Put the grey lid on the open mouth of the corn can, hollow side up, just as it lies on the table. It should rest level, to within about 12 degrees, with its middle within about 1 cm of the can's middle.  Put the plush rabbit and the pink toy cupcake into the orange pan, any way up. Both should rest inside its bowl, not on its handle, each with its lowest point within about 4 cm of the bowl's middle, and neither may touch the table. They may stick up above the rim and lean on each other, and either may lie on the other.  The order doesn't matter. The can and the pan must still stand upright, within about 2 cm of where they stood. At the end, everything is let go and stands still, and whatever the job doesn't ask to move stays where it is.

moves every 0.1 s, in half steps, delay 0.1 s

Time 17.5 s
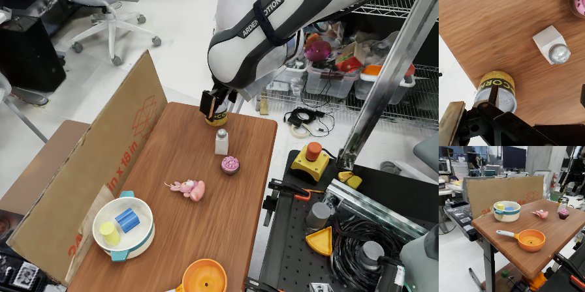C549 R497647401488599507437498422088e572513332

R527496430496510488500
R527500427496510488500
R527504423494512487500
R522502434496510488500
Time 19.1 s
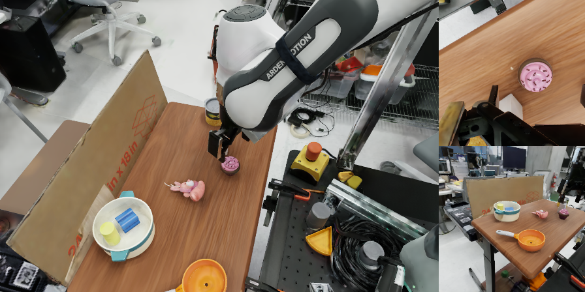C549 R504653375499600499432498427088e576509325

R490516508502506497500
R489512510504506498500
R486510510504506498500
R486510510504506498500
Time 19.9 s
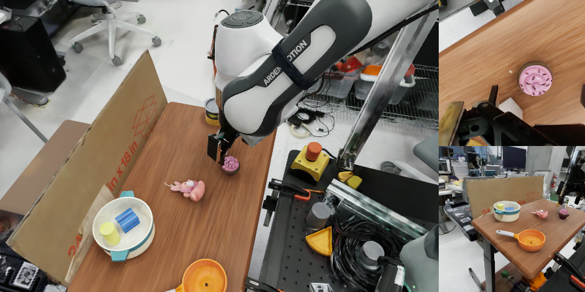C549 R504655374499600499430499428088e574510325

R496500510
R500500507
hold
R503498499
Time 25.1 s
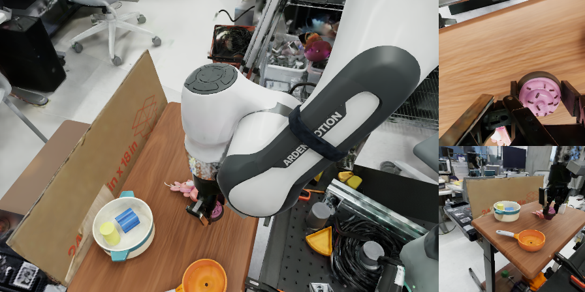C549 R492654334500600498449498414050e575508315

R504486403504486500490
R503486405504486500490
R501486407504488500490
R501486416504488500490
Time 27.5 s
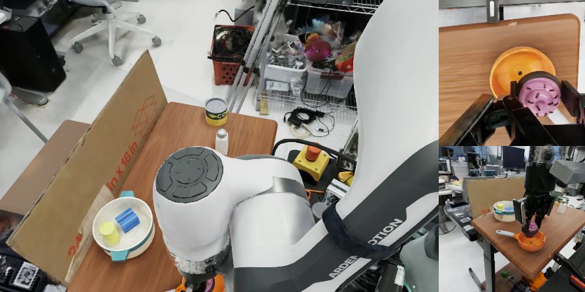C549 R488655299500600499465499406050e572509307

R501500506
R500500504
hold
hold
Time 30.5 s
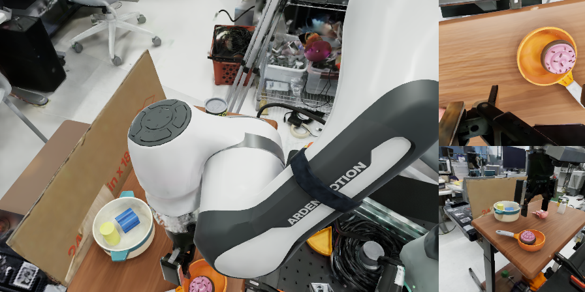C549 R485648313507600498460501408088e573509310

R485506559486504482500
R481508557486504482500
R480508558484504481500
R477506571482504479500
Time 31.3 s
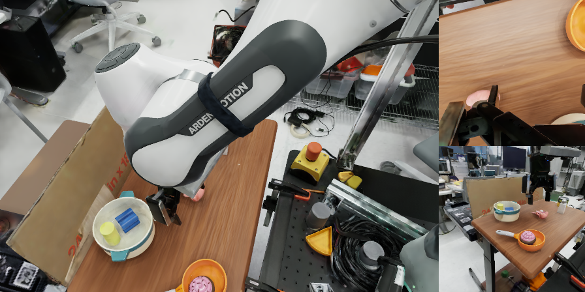C549 R481648336522597490453502412088e562516318

R476504553483504485500
R473506559482504484500
R475508560480504483500
R472506565481506481500
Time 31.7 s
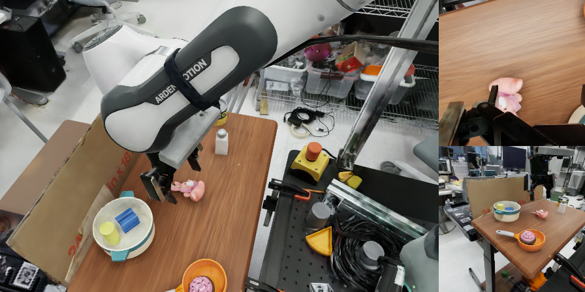C549 R478648347530595486450503413088e555521322

R473506554481504486500
R476520542482504487500
R479530527483504489500
R482534517483502489500
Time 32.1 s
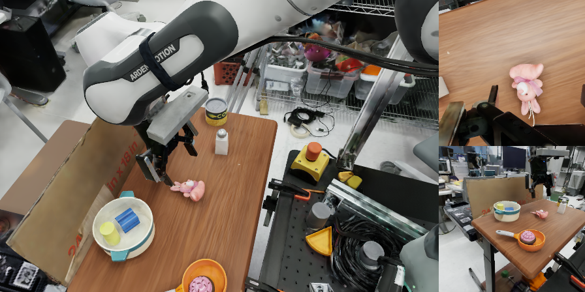C549 R476648358536592482447504415088e548528327

R484534511484502492500
R486528508484502492500
R489518503484502495500
R492516497486500496500
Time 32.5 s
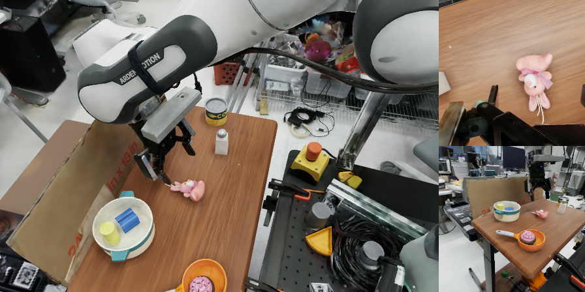C549 R474653361540590479446504416088e544535330

R494516491487500499500
R496516488487500499500
R498518487487500499500
R500518486487500499500
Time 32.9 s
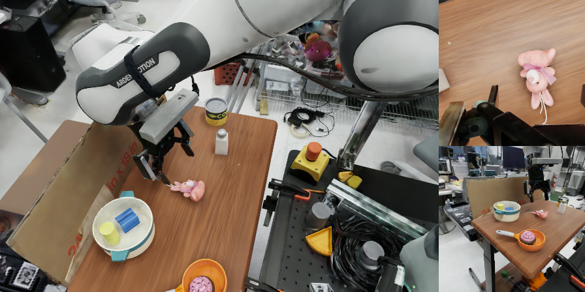C549 R474655362541589479446505416088e542538331

R500512486487500499500
R498508487486500500500
R498502487487500502500
R498500487487500502500
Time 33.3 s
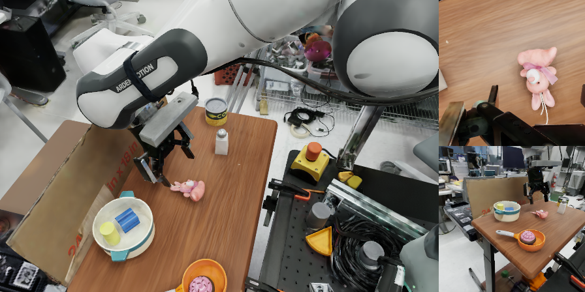C549 R474657362541589479446505416088e541539332

R500500486487500502500
R500500486487500502500
R502500489488500500500
R500502493493500500500
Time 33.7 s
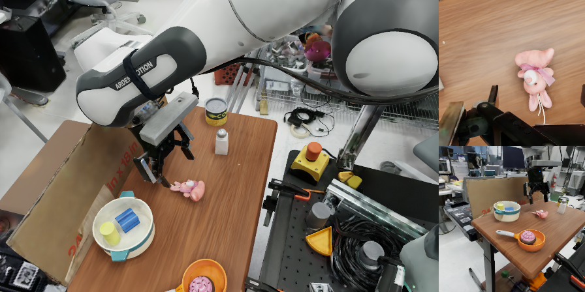C549 R474657361541588476446502416088e541539332

R499502494
R499502494
R499500494
hold
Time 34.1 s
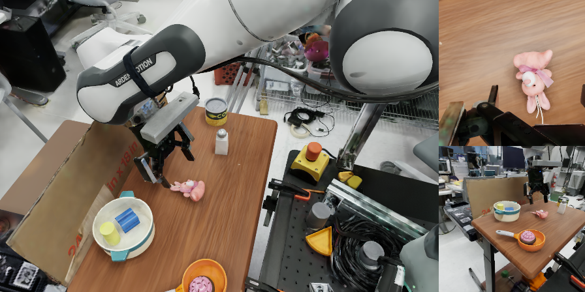C549 R474658361541587474446500416088e541540333

hold
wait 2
R511520497501498498500
R521542492501496498500
R529558487501494498500
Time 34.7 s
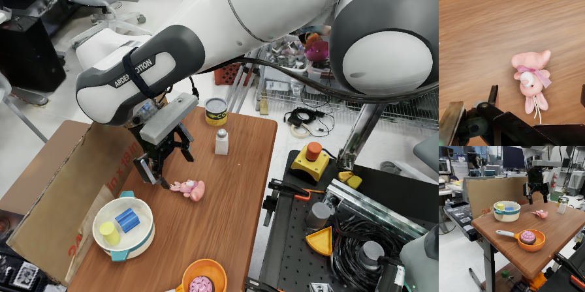C549 R474658360541587473446500416088e541540333

R533568485502492501500
R528560489503494502500
R524546491502494504500
R517526496504496505500
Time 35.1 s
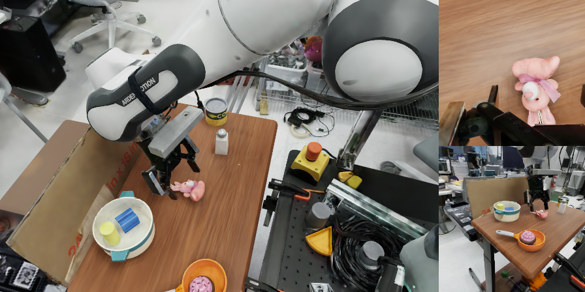C549 R477666358543586473447499415088e539542333

R510514499504496505500
R506506501504496505500
R504502500505496503500
R504502500505498503460
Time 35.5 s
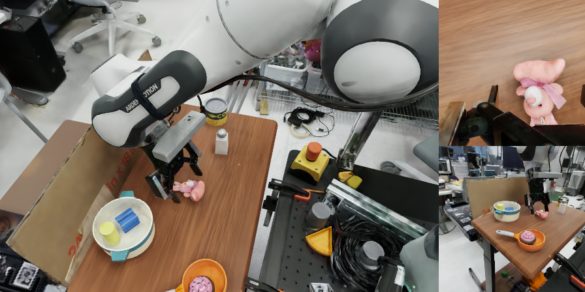C549 R479668357543586473448499415088e539542333

R504504500505498503460
R506502501505498503460
R507498500503498502460
R507494500502498501460
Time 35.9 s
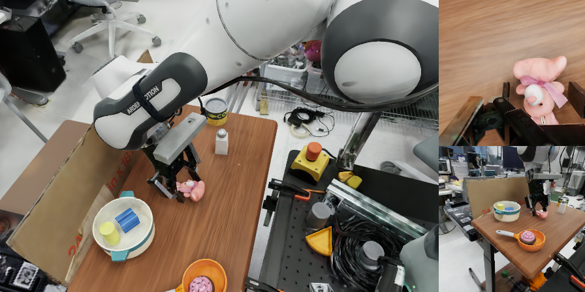C549 R478670357542587474448499415061e539542333

R506492501502498501460
R503492502502498501460
R502496504501500498460
R501482503503504499460
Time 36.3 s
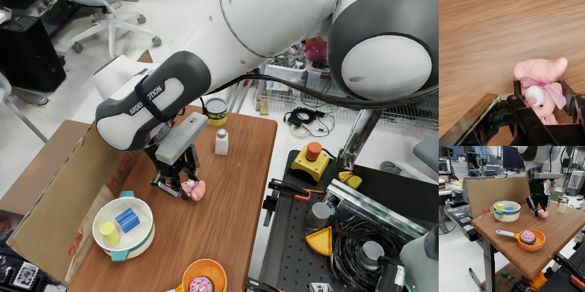C549 R479669357541588475449500414044e540540332

R501466503506508501460
R500448500516520505460
R500436496526532507490
R504432486531540510490
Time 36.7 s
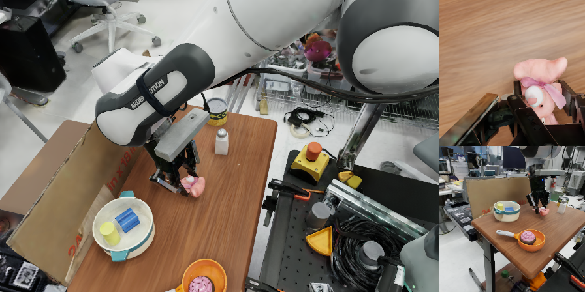C549 R478665358539589477445502416044e543537331

R510432476534542509490
R517438466534544509490
R521444459534546509490
R524452454535546512490
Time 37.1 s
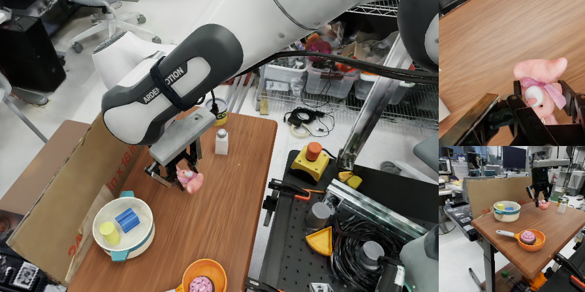C549 R478655355530594485430511430044e550526324

R524458449535546512490
R527466446535546512490
R526472443535548512490
R524478442534548514490
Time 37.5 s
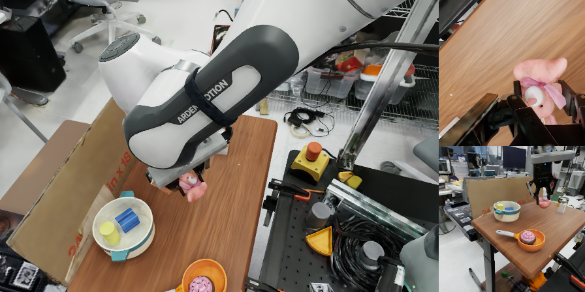C549 R481650348522597497416518449044e559517317

R521482443534548514490
R520486444534546514490
R519488446534546514490
R517488447534548514490
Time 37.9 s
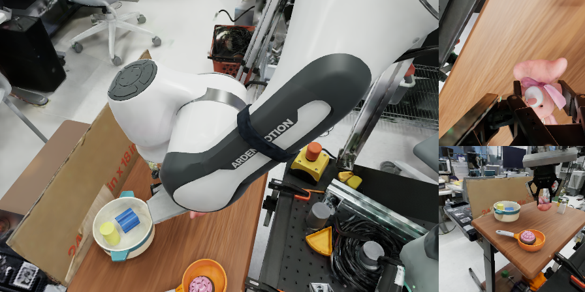C549 R485648338517598510406519471044e567512311

R514490447534548514490
R510490450535548515490
R509490451535548515490
R508492453534548517490
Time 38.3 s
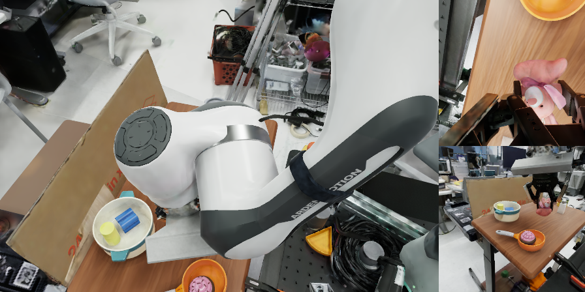C549 R489648328515596524401516495044e571510307

R509492456534546514490
R504490474527536510490
R503488480524532508490
R498488487522530507490
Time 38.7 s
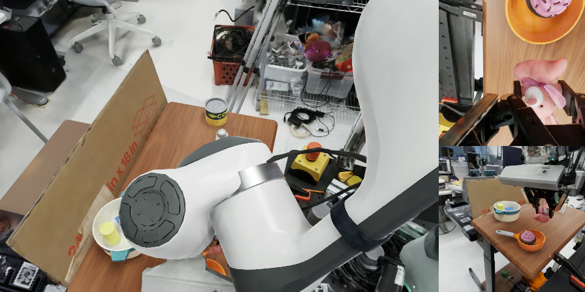C549 R491649319513593535401508515044e572509303

R497490489522530507490
R495492490521526504490
R492494495518520502490
R488498497513516501490
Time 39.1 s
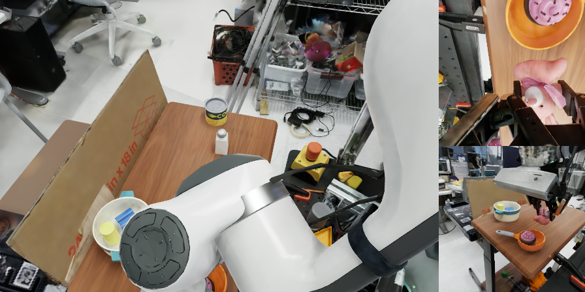C549 R493649316514591540404503526044e572509301

R484502499513514501490
R484506499513514501490
R485508498514514500490
R482508498513512498490
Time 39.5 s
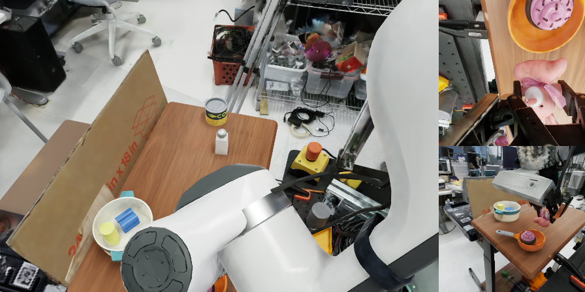C549 R494650314514590542405501531044e572510300

R480504502510508499490
R475498506508506498490
R474494507508506498490
R474494507507506500490
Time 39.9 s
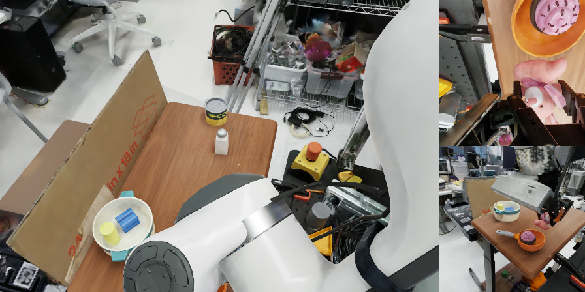C549 R495651314515589543405501532044e571510299

R474494507507506500490
R474496505507506500490
R476496504504504500490
R483498501
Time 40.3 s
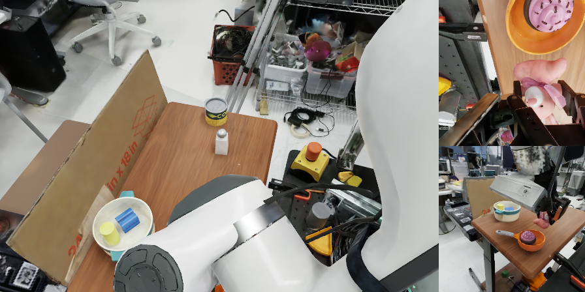C549 R494650314517588545406500534044e570511299

R490498501
hold
hold
R504498500
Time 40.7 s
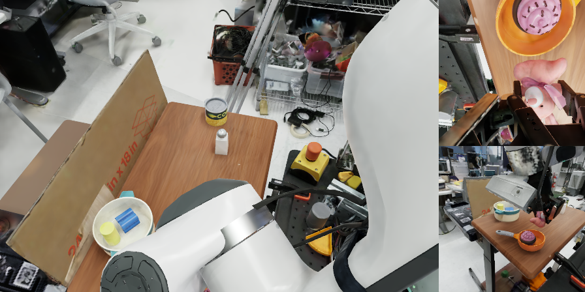C549 R492650314517587546406500535044e568512298

R504498500
R504498500
R504498498
R504498498
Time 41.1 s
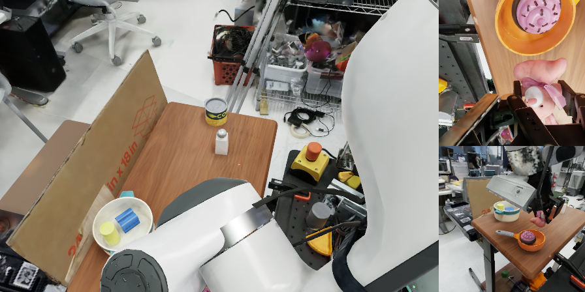C549 R492650315517587546406500535044e568512298

R504498498
R504498498
R504498498
R504498498
R504498498
R506498499
R504500500
R504500500
hold
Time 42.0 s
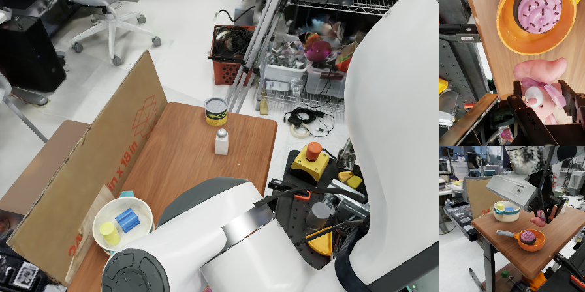C549 R492650315517587546406500535044e568512298

hold
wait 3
R496520495500502500490
R495536492500506500490
R493556489500506500490
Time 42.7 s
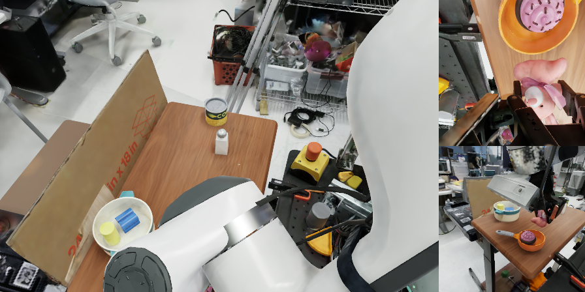C549 R493650315517587545407500535044e568512298

R490572486500506500490
R487570487
R485562490
R483544494
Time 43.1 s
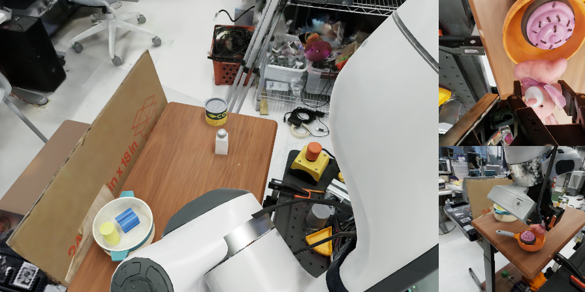C549 R494657313518588544407501537044e565514297

R479528496
R479518496
R480514497
R480514497503504502540
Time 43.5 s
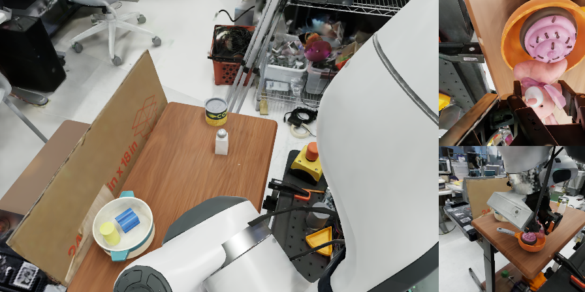C549 R493660313519588544407501537044e563515295

R483514497503504502540
R485514498502502501540
R489512498502502501536
R493506500500500500528
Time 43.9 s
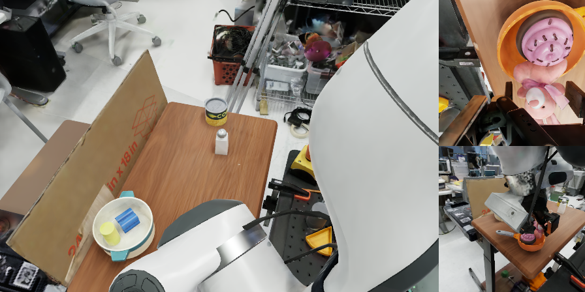C549 R492661312518588545408500538065e561516295

R497502501500500500519
R497482493500500500510
R496466488
R495442478
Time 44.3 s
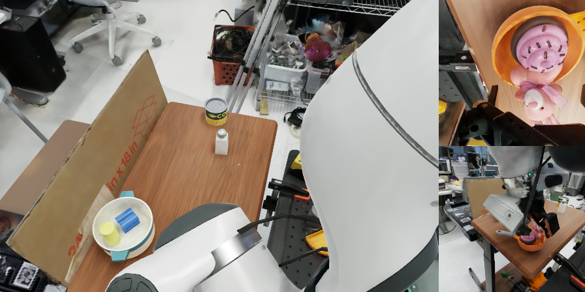C549 R490661312518588545408499538088e560517294

R498422473
R499396467
R501378461
R507402469
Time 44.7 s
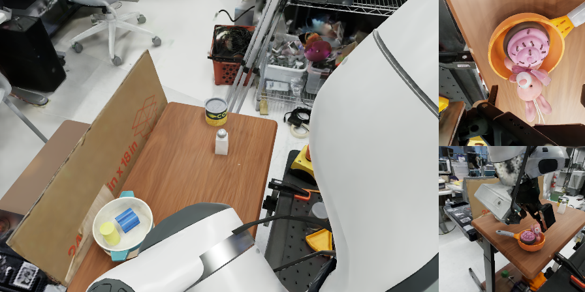C549 R487654308518588545408498539088e563516295

R514432481
R520462494500496496500
R522480502501496494500
R524486503501496494500
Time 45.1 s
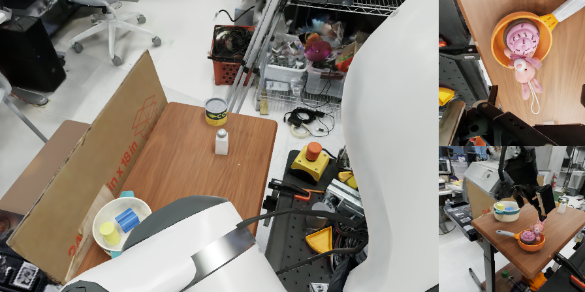C549 R485645305517588544408498539088e567513296

R521486501
R514488500
R511490502
R508494503
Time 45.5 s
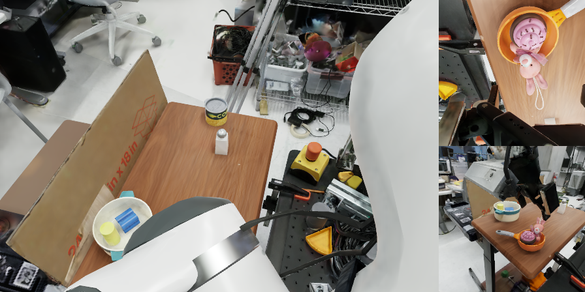C549 R487644305518587545407500538088e568512296

R505498503
hold
hold
R496504500
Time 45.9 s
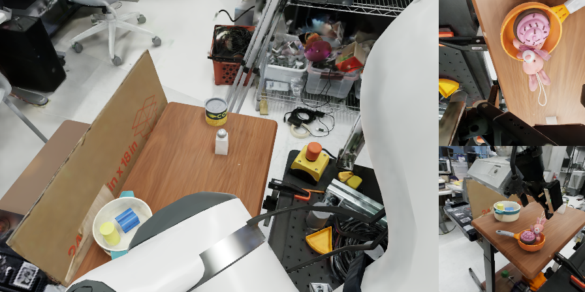C549 R489643305518587545407500538088e569512296

R494504499
R494504499
R494504499
R494504499
R494504499
R494504499
R494504499
R494504499
R496504500
R496504500
R496504500
hold
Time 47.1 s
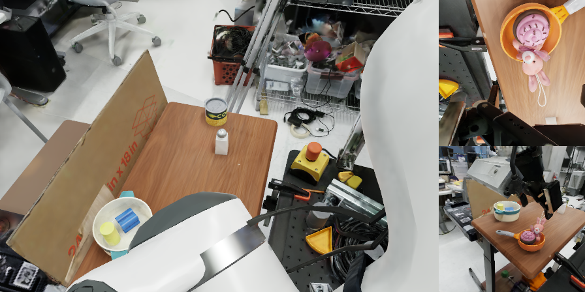C549 R488643305518587545407500538088e569512296

hold
hold
hold
hold
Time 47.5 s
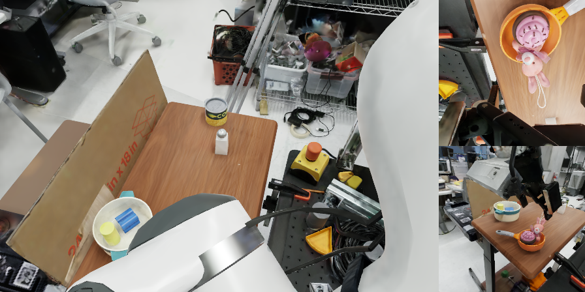C549 R488644305518587545407500538088e569512296

hold
hold
hold
hold
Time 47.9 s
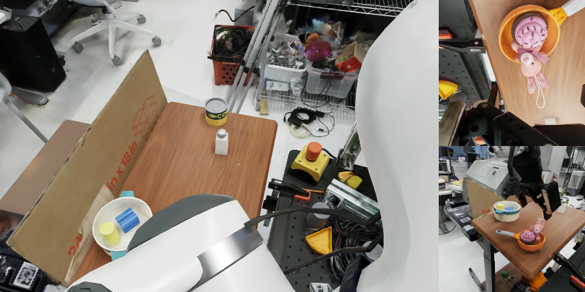C549 R488643305518587545407500538088e569512296

hold
hold
hold
hold
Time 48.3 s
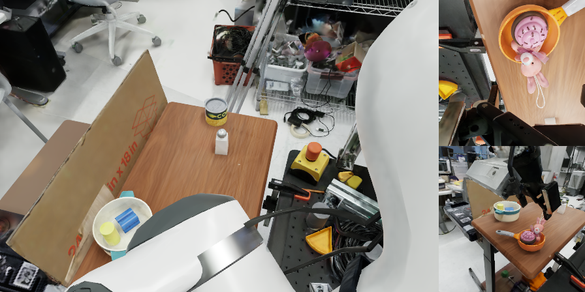C549 R488643305518587545407500538088e569512296

hold
hold
hold
hold
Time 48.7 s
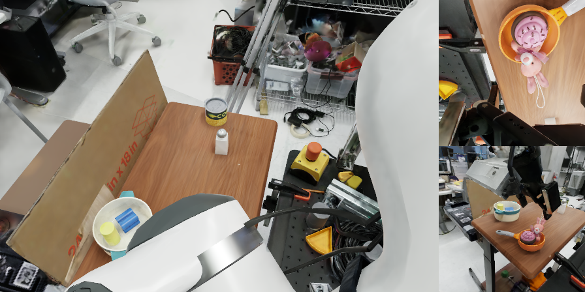C549 R488643305518587545407500538088e569512296

done
